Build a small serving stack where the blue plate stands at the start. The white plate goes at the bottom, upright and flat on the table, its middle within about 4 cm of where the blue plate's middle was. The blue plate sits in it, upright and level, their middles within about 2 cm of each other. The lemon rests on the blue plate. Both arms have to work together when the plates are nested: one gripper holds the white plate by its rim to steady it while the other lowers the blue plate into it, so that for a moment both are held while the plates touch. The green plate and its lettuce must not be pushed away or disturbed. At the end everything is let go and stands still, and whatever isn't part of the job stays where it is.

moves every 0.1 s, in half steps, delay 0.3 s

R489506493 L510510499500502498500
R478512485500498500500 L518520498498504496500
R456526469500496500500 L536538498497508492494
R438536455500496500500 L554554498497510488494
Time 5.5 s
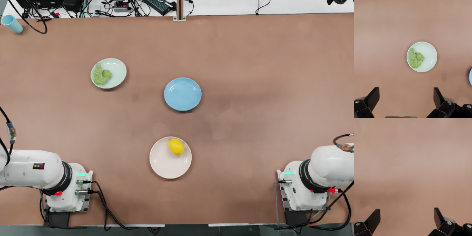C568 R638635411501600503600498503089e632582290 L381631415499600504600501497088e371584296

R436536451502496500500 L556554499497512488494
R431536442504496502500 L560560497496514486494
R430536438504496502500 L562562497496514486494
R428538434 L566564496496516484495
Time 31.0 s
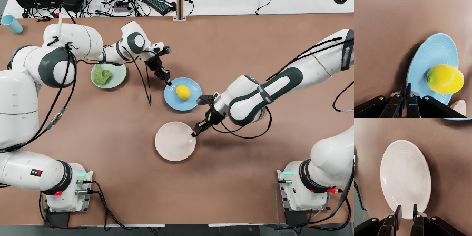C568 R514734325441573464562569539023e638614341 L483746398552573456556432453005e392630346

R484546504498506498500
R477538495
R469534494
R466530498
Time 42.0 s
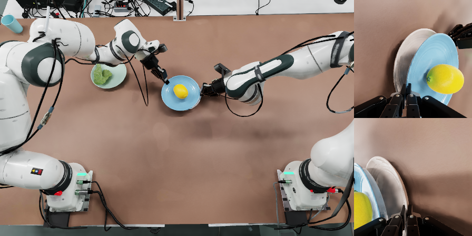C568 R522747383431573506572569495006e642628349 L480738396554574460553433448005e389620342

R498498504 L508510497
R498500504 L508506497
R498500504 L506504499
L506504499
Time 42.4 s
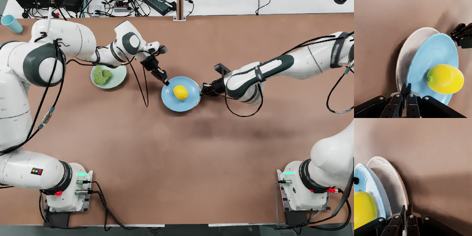C568 R522747383431572506572569496006e643629349 L480740396554574460553433448005e389620342

L506504497
L506504497
L502504496
L498504496
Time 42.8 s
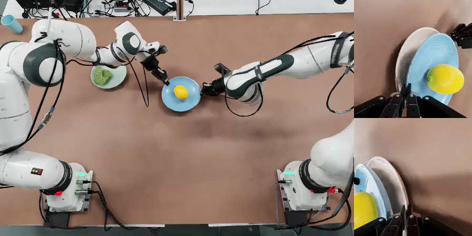C568 R522747384431572506572569496006e643629349 L481740396555574461553433448005e389620342

L496504497
L494502497
L496502497
L496502497
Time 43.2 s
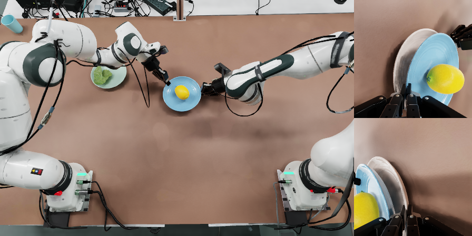C568 R522747384431572506572569496006e643629349 L482741396555574462553434448005e389620342

L496502498
hold
hold
hold
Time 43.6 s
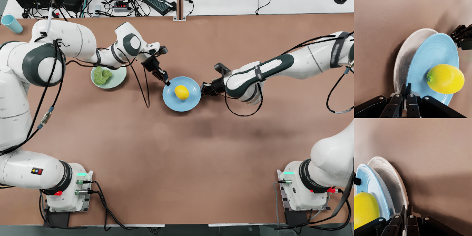C568 R522747384431572506572569496006e642629349 L481741395555574462553433448005e389620342

hold
R502500500500500500514 L498498500
R502498500500502500512 L498496500
R502498500500502500512 L498494500
R498494500 L500492498
R506482497 L502490498
R514472496 L502490500
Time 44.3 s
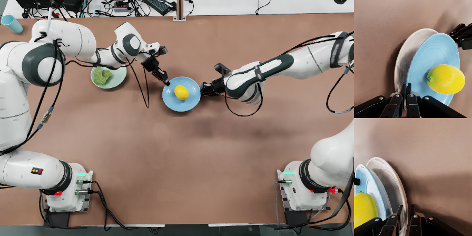C568 R523748384431572506572569495019e642629349 L481741395555574462553433447005e388620342

R530456496 L502490500
R545440493 L502490498
R565424486500500500515 L504494502498500504495
R578416479500498498515 L507498505497500506495
